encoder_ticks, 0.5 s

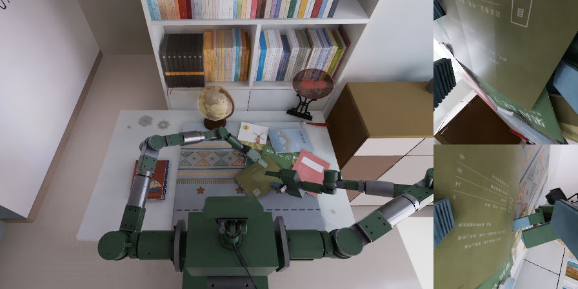R joints 6 28 -29 -132 32 17 -41, 361 -228 68, 46 72 -52, 27 44 86, 84. L joints -13 99 39 -62 2 -41 25, 466 -183 51, -19 -70 -69, 67 42 -61, 85. Camera -191 36 1191, 56 1 -83, 0 -100 -1
2117,2363,1717,546,2413,2241,1580,84,1902,3173,2489,1342,2072,1581,2337,85

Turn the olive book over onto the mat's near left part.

2119,2363,1715,546,2416,2240,1579,86,1923,3163,2474,1351,2055,1563,2344,86
